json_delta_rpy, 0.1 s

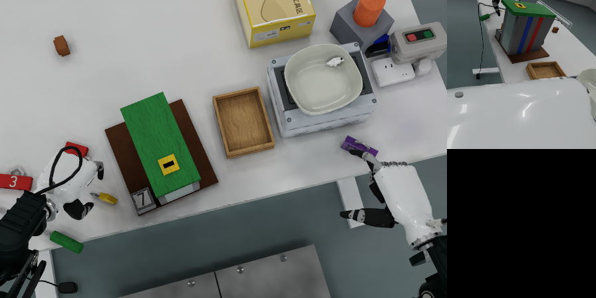R 318 -279 171, 45 78 -43, 89 -36 29, 94, tips -27 100 164, -21 208 169, -33 125 126, -53 131 115, -72 137 105. L 445 164 66, -16 -28 -94, 86 -50 0, 46, tips 29 110 194, 30 191 204, 39 130 153, 60 135 147, 81 139 140. Camera 155 -14 1118, 28 -7 -96, -25 -97 0

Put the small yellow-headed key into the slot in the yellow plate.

{"left": {"position": {"x": 0.1, "y": -0.5, "z": -0.2}, "rotation": {"roll": 0.1, "pitch": 0.1, "yaw": -0.1}, "grip": 0.45}}
